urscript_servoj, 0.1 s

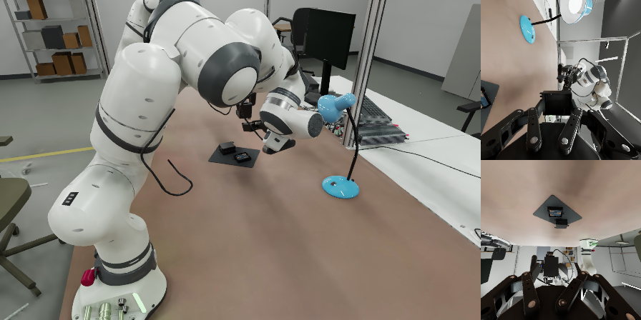R joints -23 29 52 -120 67 129 47, 461 -76 232, -23 91 -35, -97 -25 -2, 78. L joints 7 26 -38 -123 -98 124 57, 463 38 243, -4 -99 -12, 0 -12 99, 63. Camera 125 -1041 694, 24 82 -53, 96 -28 0
servoj([-0.4011, 0.5058, 0.9161, -2.0948, 1.1733, 2.2592, 0.8182]) # right
rq_move(29) # right
servoj([0.1182, 0.4528, -0.6682, -2.1388, -1.7094, 2.1587, 0.9977]) # left
rq_move(72) # left

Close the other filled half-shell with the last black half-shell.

servoj([-0.4753, 0.5571, 0.9915, -2.1575, 1.4272, 2.2776, 0.6311]) # right
rq_move(30) # right
servoj([0.1184, 0.4894, -0.6925, -2.1292, -1.7982, 2.1378, 1.0724]) # left
rq_move(187) # left
